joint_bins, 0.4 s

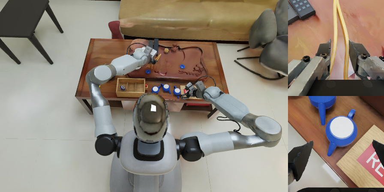R joints -82 -20 35 114 84 -21 -18, 474 -257 71, 46 46 -76, 71 -70 1, 84. L joints 125 77 -78 -68 -130 24 -4, 735 -46 127, 55 -41 -73, -59 -80 0, 24. Camera -157 22 1176, 47 1 -88, 4 -100 1

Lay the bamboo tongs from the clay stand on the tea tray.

128 126 126 128 130 130 128 235 147 141 119 144 141 127 129 49
